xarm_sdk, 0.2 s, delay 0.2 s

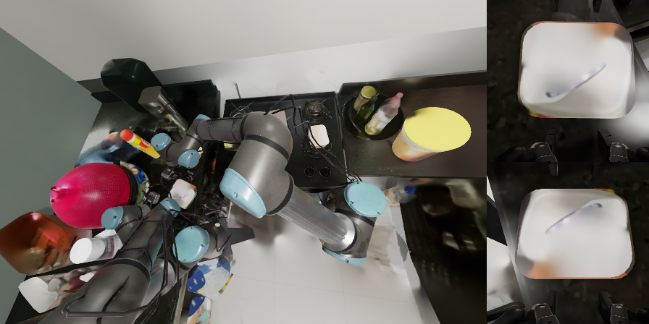R 335 380 128, -17 14 -97, 64 77 0, 52. L 195 493 127, 17 -14 -97, -63 -78 0, 51. Camera -28 -22 954, 40 10 -91, -23 -95 -20
right.set_servo_cartesian([334.9, 379.5, 128.0, -180.0, -12.9, 140.4])
right.set_gripper_position(508)
left.set_servo_cartesian([194.8, 492.7, 127.3, 179.8, -13.0, -38.9])
left.set_gripper_position(495)

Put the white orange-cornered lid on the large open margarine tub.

right.set_servo_cartesian([321.6, 387.4, 114.1, -179.7, -12.9, 140.4])
right.set_gripper_position(509)
left.set_servo_cartesian([205.9, 483.3, 114.8, 179.9, -13.0, -38.9])
left.set_gripper_position(494)
